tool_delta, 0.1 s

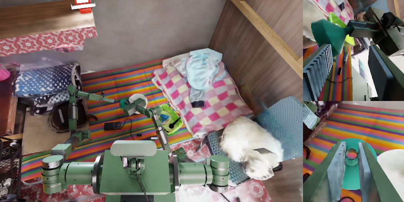R -162 1133 665, -60 52 61, 76 11 64, 14. L -276 1124 671, 97 19 -13, 9 -85 -52, 40. Camera 1359, 2 86 51, 100 -2 0

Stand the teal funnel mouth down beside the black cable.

R483473551486483503486 L487495481524493517499
